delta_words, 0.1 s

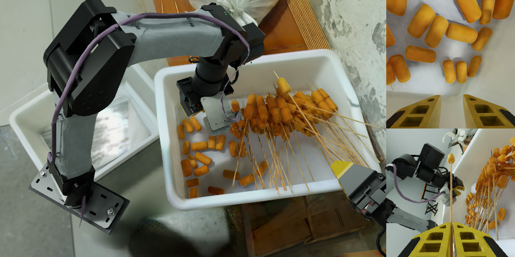R 246 606 215, -61 18 77, 40 91 11, 2. L 8 731 397, -16 98 -8, -88 -18 -44, 22. Camera 802, 0 90 43, 100 0 0

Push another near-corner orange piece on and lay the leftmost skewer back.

R tipaway 0 close 1 L down 6 near 1 tipnear 1 close 1
